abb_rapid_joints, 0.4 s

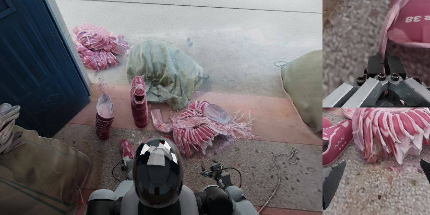R joints -117 49 43 114 31 -2 -6, 303 -339 282, 79 21 -57, 27 -96 2, 92. L joints 64 -77 0 -76 -39 11 -53, 412 257 72, 56 41 -72, 41 -89 -19, 4. Camera -105 5 1588, 55 -4 -83, -6 -100 1
T_ROB_R: MoveAbsJ [-117.1,49.4,42.9,114.2,31.5,-1.7,-6.5], vmax, fine, tool0;
T_ROB_R: g_MoveTo 92.2;
T_ROB_L: MoveAbsJ [64.0,-77.0,0.1,-76.0,-39.5,10.5,-53.0], vmax, fine, tool0;
T_ROB_L: g_MoveTo 4.3;

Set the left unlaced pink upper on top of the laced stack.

T_ROB_L: MoveAbsJ [65.8,-75.9,-0.7,-83.4,-40.2,15.0,-56.2], vmax, fine, tool0;
T_ROB_L: g_MoveTo 0.0;
